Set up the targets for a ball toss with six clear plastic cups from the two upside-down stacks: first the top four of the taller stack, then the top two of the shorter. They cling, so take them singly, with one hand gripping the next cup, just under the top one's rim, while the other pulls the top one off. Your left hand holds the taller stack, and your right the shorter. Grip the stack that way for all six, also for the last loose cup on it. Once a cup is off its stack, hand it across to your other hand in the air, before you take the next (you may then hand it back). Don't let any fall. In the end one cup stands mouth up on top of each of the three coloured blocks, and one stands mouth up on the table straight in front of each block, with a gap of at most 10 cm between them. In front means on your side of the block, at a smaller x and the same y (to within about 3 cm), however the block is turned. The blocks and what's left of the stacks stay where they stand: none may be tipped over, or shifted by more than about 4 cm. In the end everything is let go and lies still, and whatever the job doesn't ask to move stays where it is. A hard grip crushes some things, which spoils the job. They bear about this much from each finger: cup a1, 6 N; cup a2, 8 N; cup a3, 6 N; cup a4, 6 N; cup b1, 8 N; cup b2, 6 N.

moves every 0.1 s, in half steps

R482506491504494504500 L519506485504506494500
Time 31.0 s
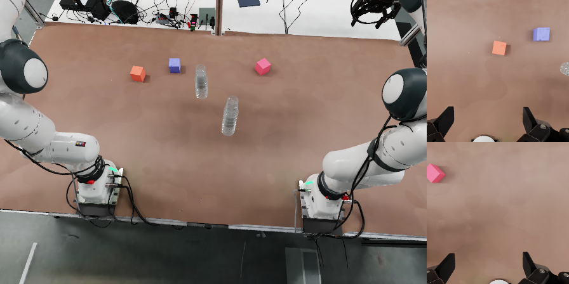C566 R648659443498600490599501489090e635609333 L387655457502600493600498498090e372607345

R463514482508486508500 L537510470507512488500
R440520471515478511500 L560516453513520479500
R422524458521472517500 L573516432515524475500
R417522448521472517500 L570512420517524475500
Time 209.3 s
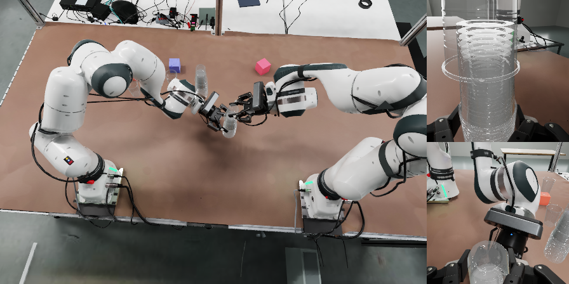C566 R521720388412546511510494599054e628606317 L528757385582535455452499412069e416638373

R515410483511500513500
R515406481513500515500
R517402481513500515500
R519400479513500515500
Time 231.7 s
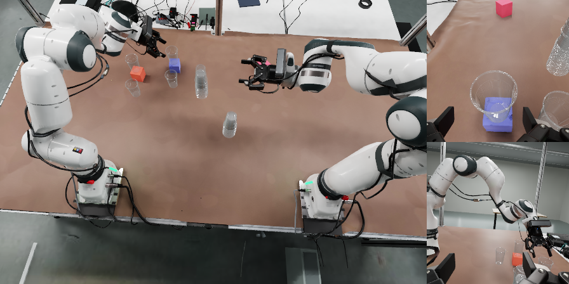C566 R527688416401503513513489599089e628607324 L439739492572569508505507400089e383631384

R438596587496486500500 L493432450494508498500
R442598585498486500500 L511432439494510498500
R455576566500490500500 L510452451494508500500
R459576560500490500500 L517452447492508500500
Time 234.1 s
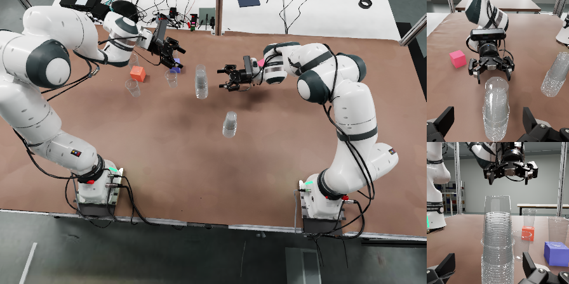C566 R506741446401502489489499599089e601651377 L471713450583555493492499400089e383612358

R485544511496496504500e483554519 L519498489
R484542509496496504500 L518498491
R484542507 L518496491
R482544507 L518494491
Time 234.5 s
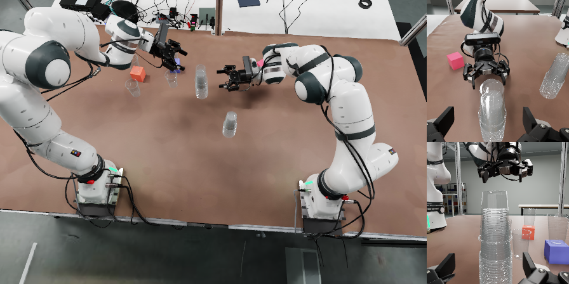C566 R506743448401501487487500599089e600654379 L473713447584554493492500400089e383612357

R482540505 L516494495500500498500
R482536503 L512494499
R484532501 L508494504
R486528499 L506492506
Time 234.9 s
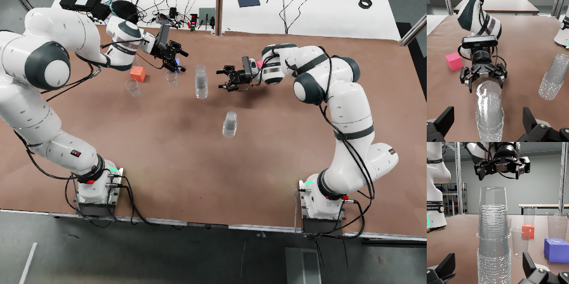C566 R505744448401501487487500599089e600656380 L474714446584554493492499400089e383612357

R486528499 L506492506
R486526499 L506492506
R486526499 L504494506
R488518501 L504496506
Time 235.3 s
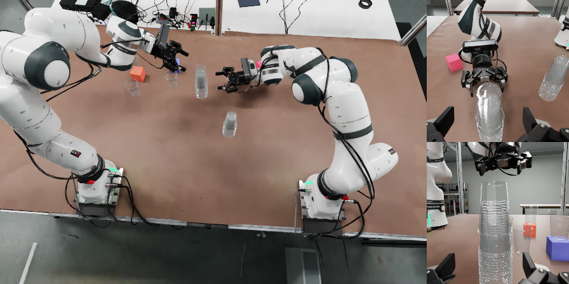C566 R504747448401500486486500599089e599658380 L475713446584553493492500400089e383612357

R492510504 L502496506
R496498506 L502498506
R500494506 L500500504
R502492504
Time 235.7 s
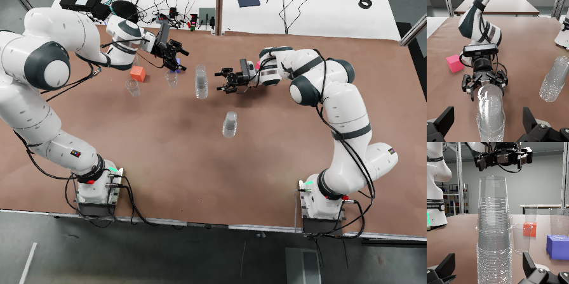C566 R503749448401500486486500599089e598660381 L475712446584553493492500400089e383612357

R504494502
R502496498
R502496498
R502496496
R502496496
R502496496
R502496496
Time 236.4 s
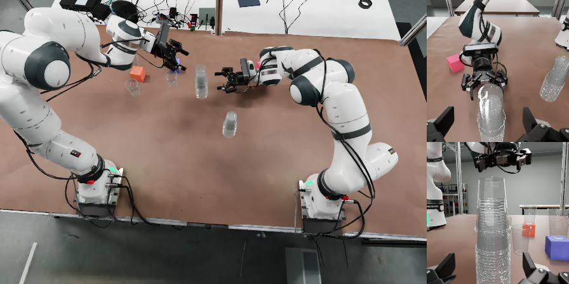C566 R503748449401500486486500599089e598660381 L475712447584553493492500400089e383612357

R502496496
R502498496
R502500496
hold
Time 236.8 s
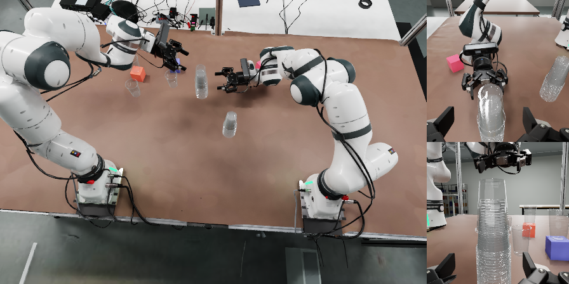C566 R504748448401500487487500599089e598660380 L475712447584553493492500400089e383612357

hold
hold
hold
hold
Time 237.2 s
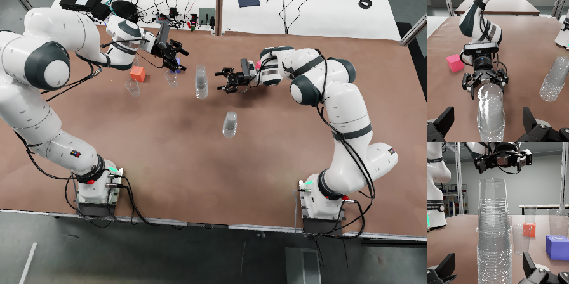C566 R504748448401500487487501599089e598659380 L475713447584553493492500400089e383612357

hold
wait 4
R476496501502498500500 L520510501
R454494498 L538522500
R432492497 L556534499
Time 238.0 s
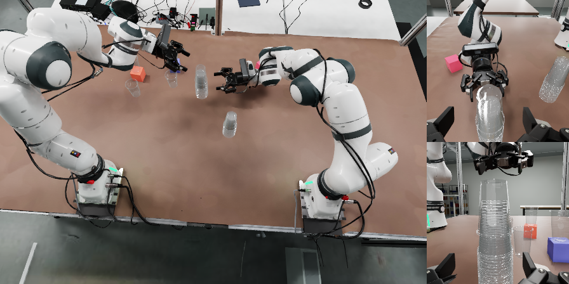C566 R501747447401499486486500599089e597659380 L477714446585553492491499400089e384613358

R422496498 L564542503
R426500500 L560542505
R440504505 L550536507
R452508510 L540528508
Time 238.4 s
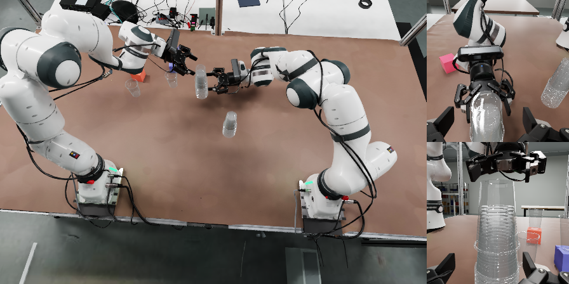C566 R491745445401500485485498599089e594659378 L485719445584553491492497400089e388615362

R463510514 L530520508
R469512516 L524516507506498500500
R471514515 L522514507506498500500
R473514513 L520512505506500500500
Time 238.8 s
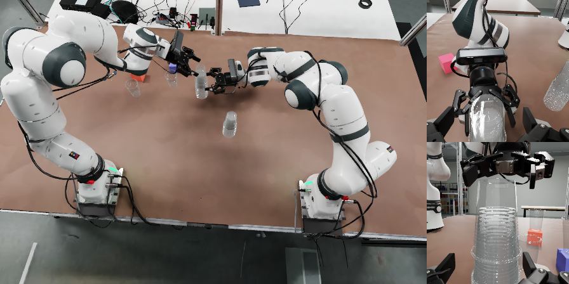C566 R487745444401500486486497599089e592660377 L489722445585553491492497400089e390617364

R471514513 L520512505508500502500
R471514513 L520514505508500502500
R475512513 L518512505506500500500
R481512515 L514510503506500500500
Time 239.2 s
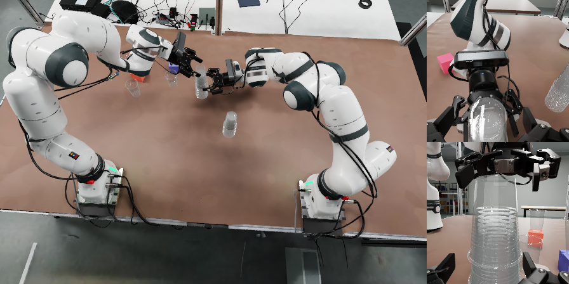C566 R485745444401500486486497599089e591661377 L491723445584553491492497400089e391618365

R485512515 L508506506506500500500
R489512517 L504504506506500500500
R491512516 L504502506508500500500
R491512516 L504502504508500500500
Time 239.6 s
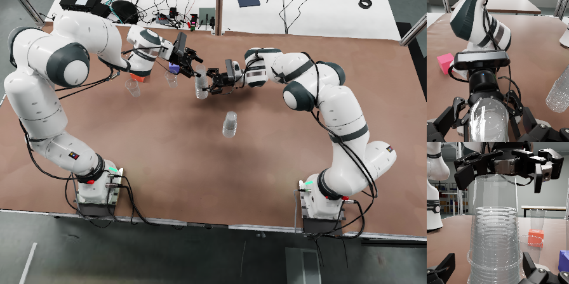C566 R484745444401500486486498599089e591662377 L492723446584553492492498400089e392618365

R491512516 L502502502
R491510514
R493508510
R496504506 L496500502
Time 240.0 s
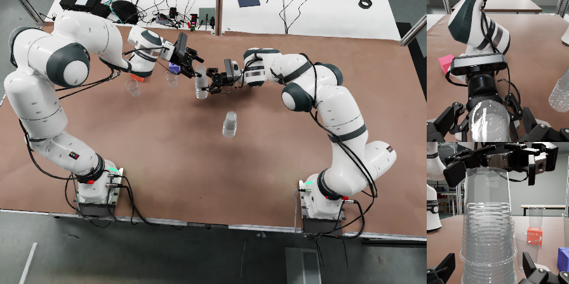C566 R483747446401500486486500599089e591664378 L492724446584553493492500400089e392618365

L496500500
hold
R502494500
R502496498
R504496498
R504496498
R504496498
R504496498
R504496498
R504496498
R504496498
R504496498
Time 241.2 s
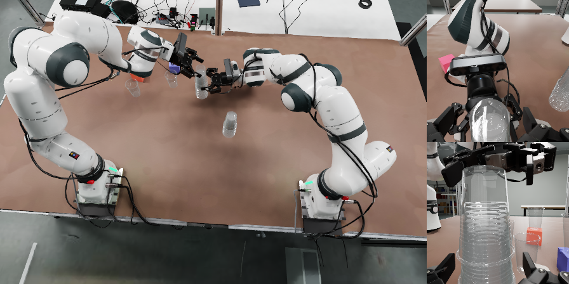C566 R482747446401500486486500599089e590665378 L492724446584553493492500400089e392618365

R504498498
R504500498
hold
hold
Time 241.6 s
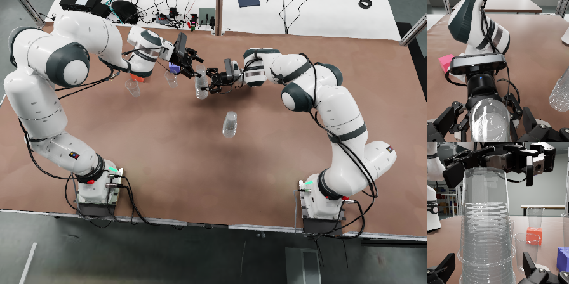C566 R483747446401500486486500599089e591664378 L492724446584553493492500400089e392618365

hold
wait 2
R498500498 L498498498
L498496496
R498500498500500500477 L498496496500500500463
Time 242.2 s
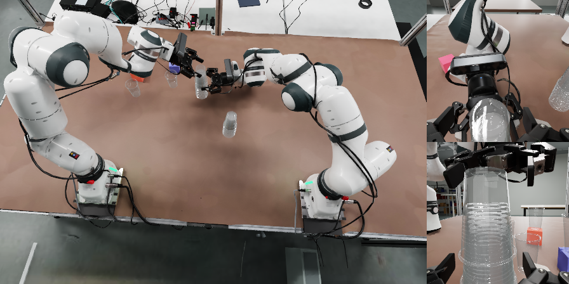C566 R483747446401500486486500599089e591664378 L492724446584553493492500400089e392618365

R500500500500500498477 L498496496500500500464
R500500500500500498478 L498496496500500500464
R500500500500500498494 L498496496500500500481
L498496498
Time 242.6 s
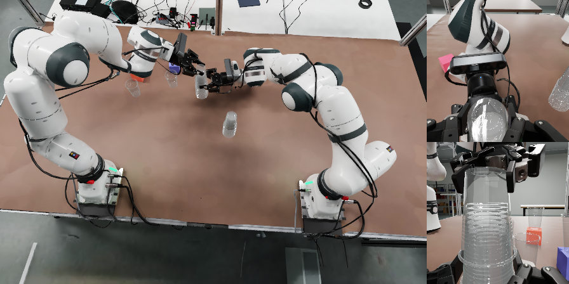C566 R483746446401500486486500599066e591664378 L492724446584553493492500400053e392618365

L498496498
L498494498
L498494498
L498496498
L498496498
hold
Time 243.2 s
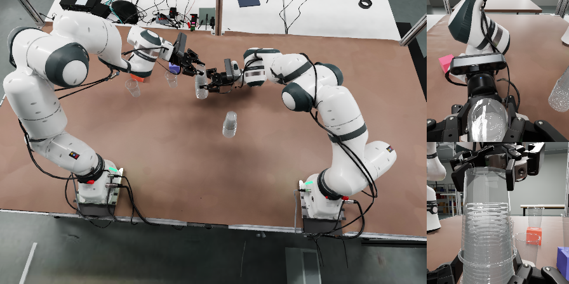C566 R483746446401500486486500599066e591664378 L492723446584553493492500400053e392618365

hold
R500498498
R500494498
R500488498500500500500
R500486498
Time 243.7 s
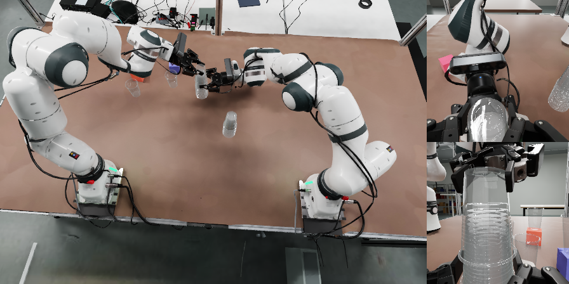C566 R483746446401500486486500599066e591663377 L492723446584553493492500400053e391618365

R500490498
R500492498
R498494498
hold
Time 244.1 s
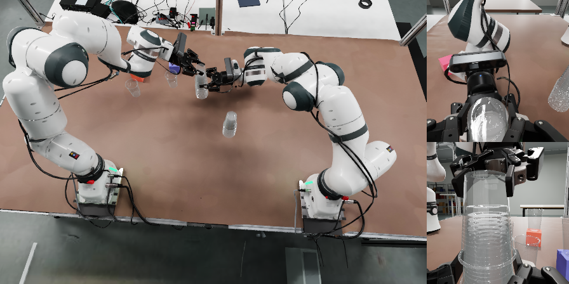C566 R483745446401500486486500599066e591662377 L492723446584553493492500400053e391618365

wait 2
L500504500
L500508500498500502500
L500510500
L500514500
L500516502
L500518502496500502500
L500518502
L502518502
L502518502
L502518502
L502518502
L502518502
L502518502
L502516504
L502516504
L502512504
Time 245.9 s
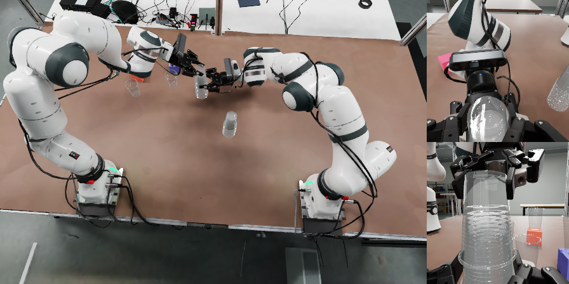C566 R483745445401501486486501599066e591662377 L492724445584553493492499400053e392618365

R500496502 L502510504
R500494502 L502508504
R500494500 L500508502
R498494500 L500506502
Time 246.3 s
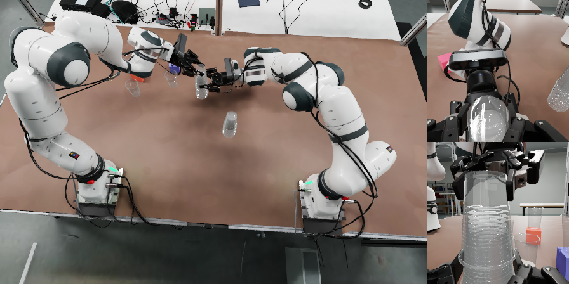C566 R483745446401501487487500599066e591662377 L492725446584553492492498400053e392619366

R498492498 L498506500
R496492498 L498504500
R496492498 L498504500
R496492498 L498504500
R498492498 L498504500
R498494498 L498504500
R498494498 L498504500
R498494500 L498504500
R498494500 L498504502
R498496500 L498506502
L496506502
L496506500
L496508500
L496502500
L496498500504500502500
R500502500 L496498500
R500506500 L494498500
R500508500 L494500500
R500510500 L494500500
R500514500 L494500500
R500516500 L494500500
R500516500 L494500500
R500516500 L494500500
R500516500 L494500500
R500516500 L494500500
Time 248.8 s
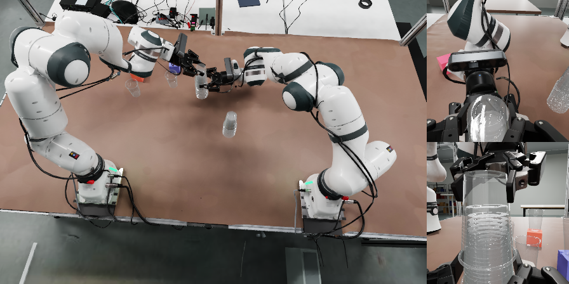C566 R483744446401500486486500599066e591662377 L493724446585553492492498400053e392619366

R500516500 L494500500
R500516502 L494500500
R502514502 L494498502
R502514502 L494496502
